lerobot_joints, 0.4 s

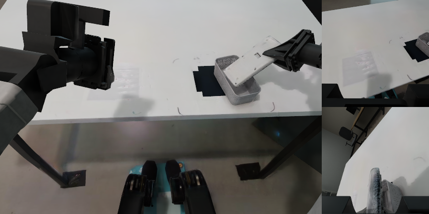R joints -22 120 95 -5 -52 34, 535 -312 138, 79 53 -31, 6 -57 -82, 20. L joints -14 77 80 -39 2 1, 361 154 224, 77 -24 -59, -29 -96 1, 36. Camera -14 28 614, 60 -1 -80, -1 -100 1
{"right_j1.pos": -22.3, "right_j2.pos": 120.3, "right_j3.pos": 94.6, "right_j4.pos": -4.9, "right_j5.pos": -52.4, "right_j6.pos": 34.1, "right_grip.pos": 26, "left_j1.pos": -14.0, "left_j2.pos": 77.4, "left_j3.pos": 80.3, "left_j4.pos": -39.3, "left_j5.pos": 2.3, "left_j6.pos": 1.4, "left_grip.pos": 48}

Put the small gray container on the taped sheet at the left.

{"right_j1.pos": -22.6, "right_j2.pos": 114.7, "right_j3.pos": 100.1, "right_j4.pos": -12.2, "right_j5.pos": -50.3, "right_j6.pos": 29.2, "right_grip.pos": 0, "left_j1.pos": -19.9, "left_j2.pos": 83.1, "left_j3.pos": 77.9, "left_j4.pos": -31.7, "left_j5.pos": 6.7, "left_j6.pos": 4.3, "left_grip.pos": 49}
